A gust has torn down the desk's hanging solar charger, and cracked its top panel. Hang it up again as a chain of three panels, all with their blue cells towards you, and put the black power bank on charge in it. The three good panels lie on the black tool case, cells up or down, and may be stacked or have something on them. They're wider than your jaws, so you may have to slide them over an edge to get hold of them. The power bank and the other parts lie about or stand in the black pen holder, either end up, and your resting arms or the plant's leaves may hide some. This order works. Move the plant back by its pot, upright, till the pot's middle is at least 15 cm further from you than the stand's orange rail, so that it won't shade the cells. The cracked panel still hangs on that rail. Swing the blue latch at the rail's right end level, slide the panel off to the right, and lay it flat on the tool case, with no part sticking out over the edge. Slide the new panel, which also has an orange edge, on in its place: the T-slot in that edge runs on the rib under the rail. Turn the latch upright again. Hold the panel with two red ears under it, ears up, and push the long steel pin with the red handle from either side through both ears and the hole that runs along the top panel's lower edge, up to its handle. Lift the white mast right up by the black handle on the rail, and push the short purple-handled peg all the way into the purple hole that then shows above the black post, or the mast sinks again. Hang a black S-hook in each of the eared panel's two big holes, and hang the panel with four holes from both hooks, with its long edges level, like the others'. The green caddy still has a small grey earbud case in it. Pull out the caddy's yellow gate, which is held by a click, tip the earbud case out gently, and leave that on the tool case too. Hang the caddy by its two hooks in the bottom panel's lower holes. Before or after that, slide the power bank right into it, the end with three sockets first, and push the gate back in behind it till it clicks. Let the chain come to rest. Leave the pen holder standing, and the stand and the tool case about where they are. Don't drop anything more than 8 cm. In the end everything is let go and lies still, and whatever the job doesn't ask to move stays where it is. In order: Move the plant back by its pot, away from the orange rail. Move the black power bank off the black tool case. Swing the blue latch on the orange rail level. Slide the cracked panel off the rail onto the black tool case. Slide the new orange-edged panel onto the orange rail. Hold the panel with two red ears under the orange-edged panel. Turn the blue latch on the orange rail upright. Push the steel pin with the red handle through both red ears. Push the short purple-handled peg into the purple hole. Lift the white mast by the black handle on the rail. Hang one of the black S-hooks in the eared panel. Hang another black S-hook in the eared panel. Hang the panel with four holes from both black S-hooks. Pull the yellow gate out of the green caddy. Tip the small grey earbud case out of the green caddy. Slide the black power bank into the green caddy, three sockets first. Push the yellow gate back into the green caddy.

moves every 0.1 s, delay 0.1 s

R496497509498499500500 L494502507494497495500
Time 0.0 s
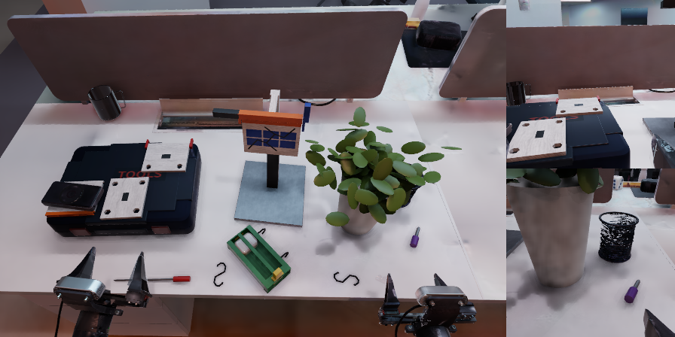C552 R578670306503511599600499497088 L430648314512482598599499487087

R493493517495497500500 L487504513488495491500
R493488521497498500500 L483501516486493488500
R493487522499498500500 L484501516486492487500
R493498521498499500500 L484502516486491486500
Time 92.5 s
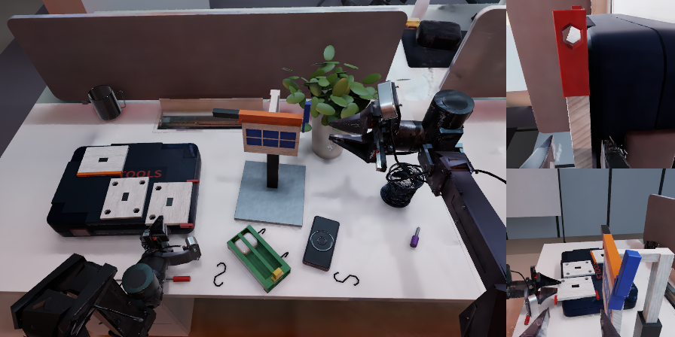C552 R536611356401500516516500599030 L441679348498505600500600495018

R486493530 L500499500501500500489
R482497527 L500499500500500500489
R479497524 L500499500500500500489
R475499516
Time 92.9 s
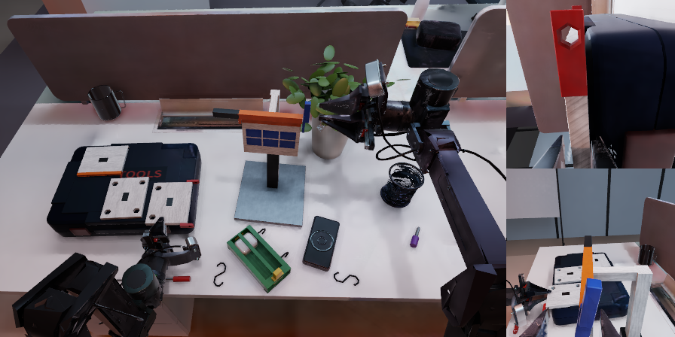C552 R531608366401500516516501599030 L441679348498504600500600496012

R475502509
R484502502
R493502498
R498502495
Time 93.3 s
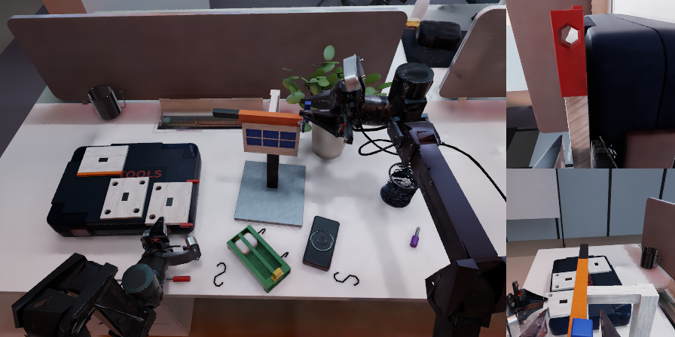C552 R523608368401500515515503599030 L441679348498504600500600496012

R499498493
R499495495
R499496498
R499497499
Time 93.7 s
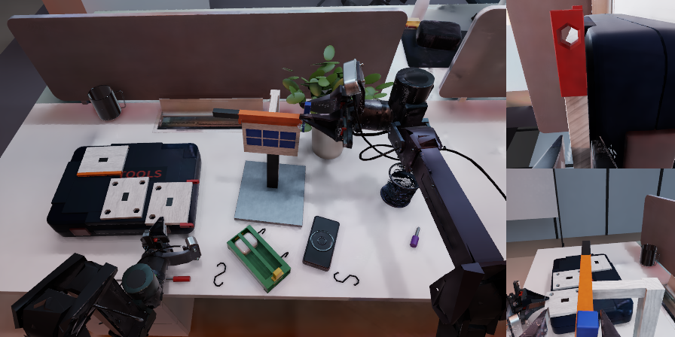C552 R523609367401500517517503599030 L441679348498504600500600496012

R499498499
R508498500 L500500498
R517499501 L500500495
R522501497 L500500495
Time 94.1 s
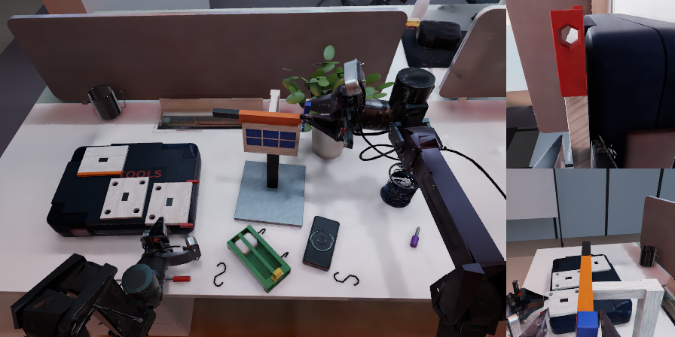C552 R524608367401500516516502599030 L441679348498504600500600496012

R522503494 L500500496
R517503492 L500501497
R513502493 L500501497
R510502494 L500501498
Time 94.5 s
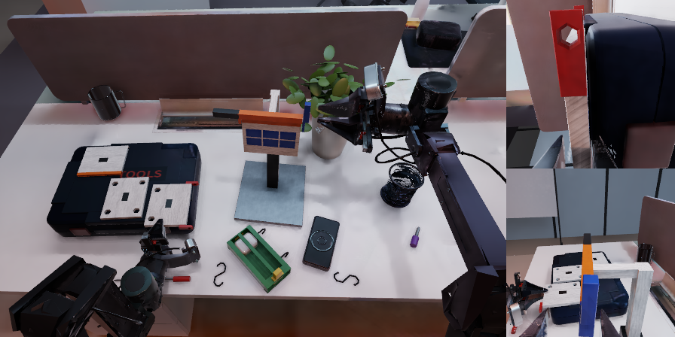C552 R532609364401500517517501599030 L440679347498504600500600496011

R509501496 L500501498
R508501497 L500501498
R507502497 L500501498
R507502497499499499500
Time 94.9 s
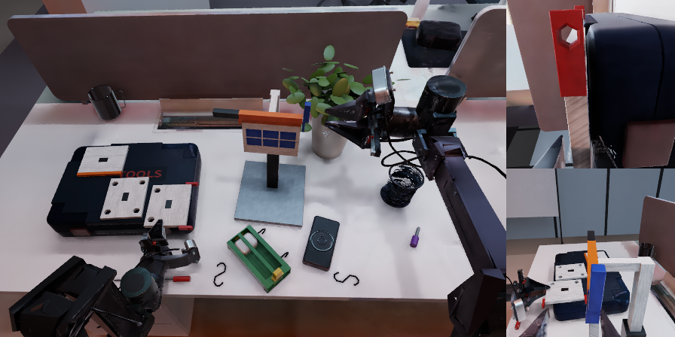C552 R535610362401500516516500599030 L440679346498504600500600496011

R508501497 L500501498
R506502498
R503502500
hold
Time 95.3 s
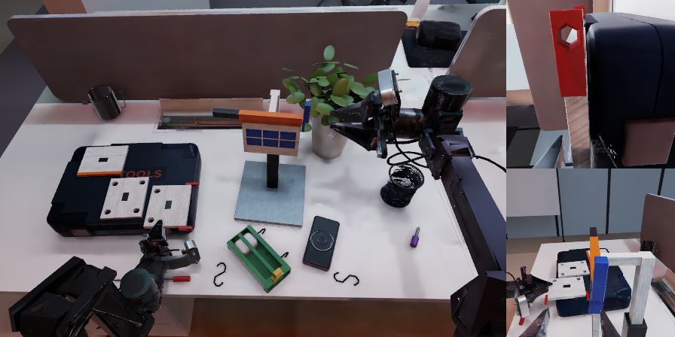C552 R537610361401501516516501599030 L440679346498504600500600496011

hold
hold
L500501500500500500514
L500501500500500500511
L500500503500500500508
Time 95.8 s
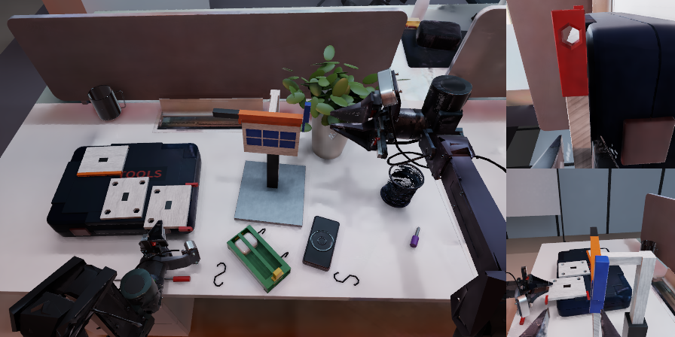C552 R537610361401501516516501599030 L440679346498504600500600496017

L500499505
L500500507
L500500507
L500499505
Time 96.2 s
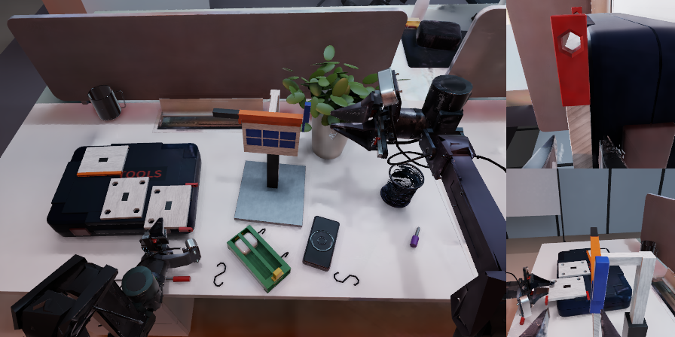C552 R537610361401501516516501599030 L441679347498504600500600495022

L500500502
hold
hold
L501498501
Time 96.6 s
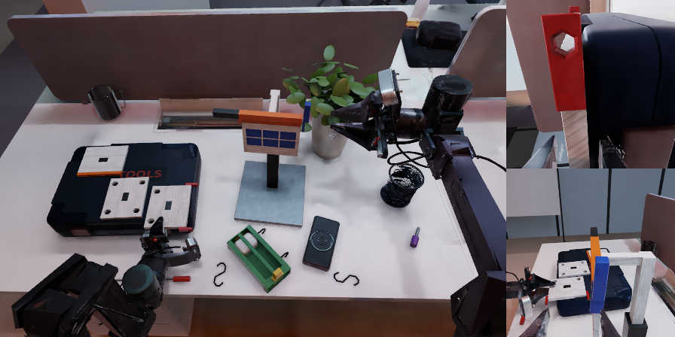C552 R537610361401501516516501599030 L441680348498505600500600495022

L501498501
L500498501
hold
hold
L501499500501500500479
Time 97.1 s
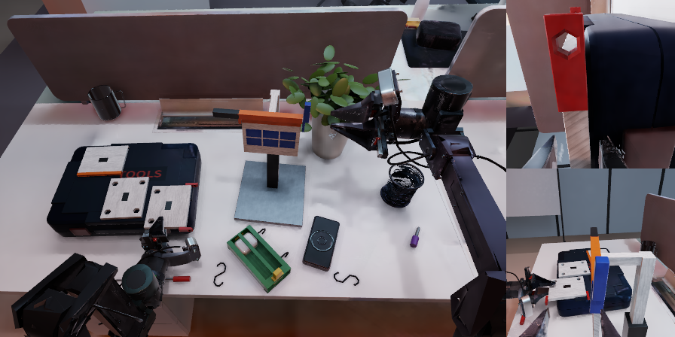C552 R537610361401501516516501599030 L441679348498505600500600495022

L500499500501500500479
L500499500500500500489
L500501500499500500490
L500502500499500500490
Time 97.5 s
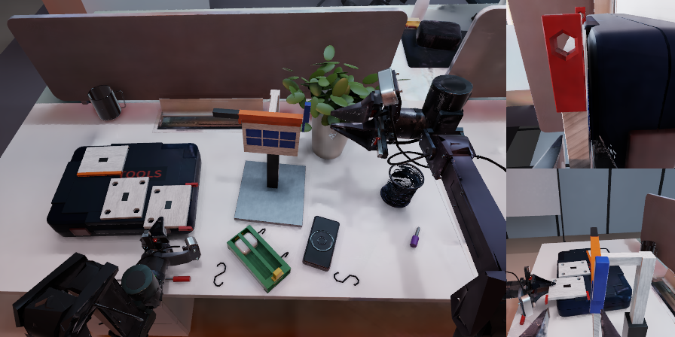C552 R537610361401501516516501599030 L441679348498503600500600497011

L500502500
L500502500
L500502500
L500502500
L500502500
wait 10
R492509492 L503487496500502498490
R484518485 L506473492500504497490
R485513487 L506474493501504497490
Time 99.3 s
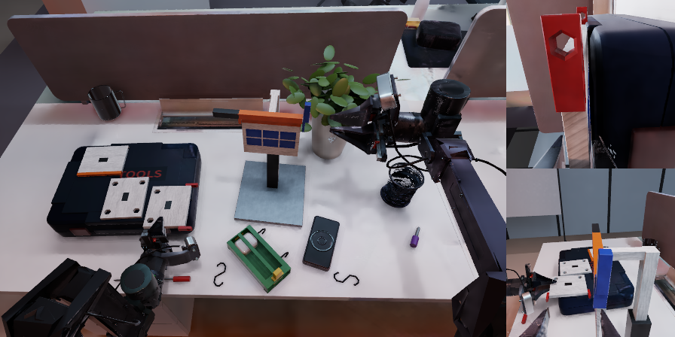C552 R536613360401501515515503599030 L441677347499505600501600495011

R483511485502500499500 L513479502501508492490
R482516482501501498500 L520482508500513488490
R486513487 L517481508502511490490
R485514487501500498500 L516481508502511490490
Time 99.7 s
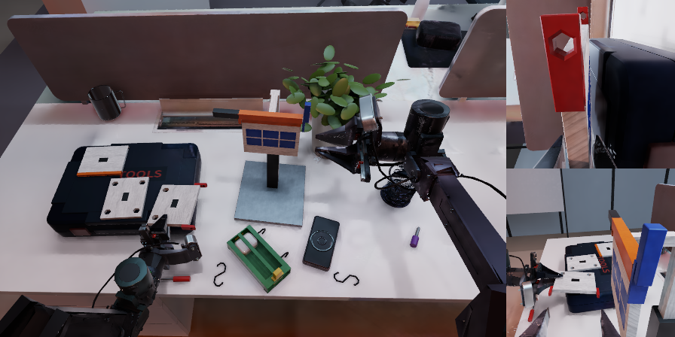C552 R529620354401502514514504599030 L446673347511511599509599488011

R483518483501500497500 L518478510501512487490
R486514486 L516477508502510489490
R485514486500500498500 L516478507501510489490
R483519483500501498500 L518479509499511488490
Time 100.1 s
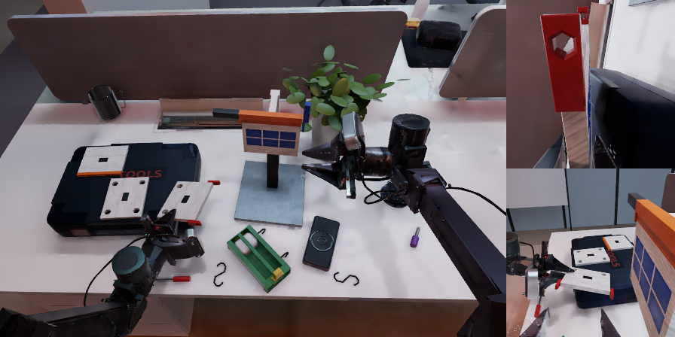C552 R523626349401505513514504599030 L451671349525515596519596480011

R485513486 L515479508501509490490
R485512486502500498500 L516479507501510490490
R484516484502500497500 L518479509499512488490
R486513487 L515478508501509490490
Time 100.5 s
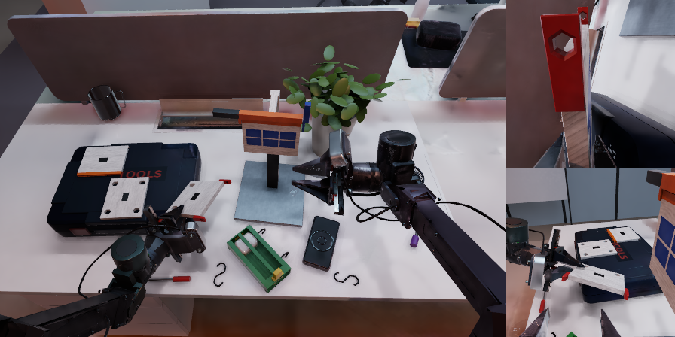C552 R517633343401508513514505599030 L456669351538519591528591470011

R485515486 L516482507500510490490
R483518483500501498500 L518483509498512488490
R485512487 L514481508500510490490
R486512488501500499500 L515482507500510490490
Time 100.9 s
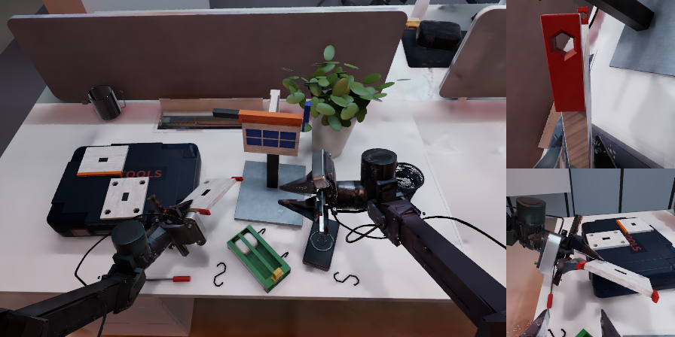C552 R511640337401511512512506599030 L462668353551521583534584458011

R483518485501500498500 L518483509498512488490
R485513487 L515483507500509491490
R485513488501500498500 L515483506500510490490
R482517487502500498500 L518484508498512489490
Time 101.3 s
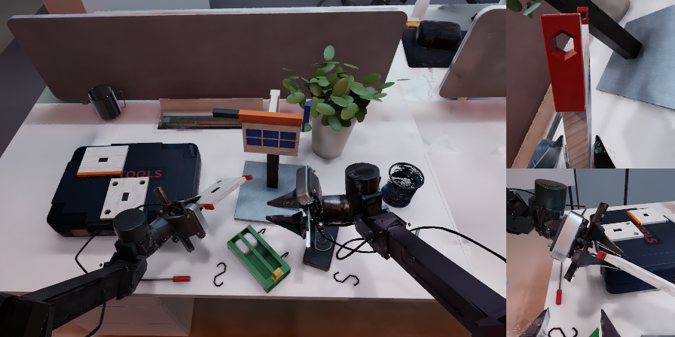C552 R505646333402514511512507599030 L467667355562521575538576447011

R485514489 L514484506500510491490
R484515491501500499500 L514485506499510491490
R481520490501500498500 L517485508496512490490
R484517491 L513485506499510492490
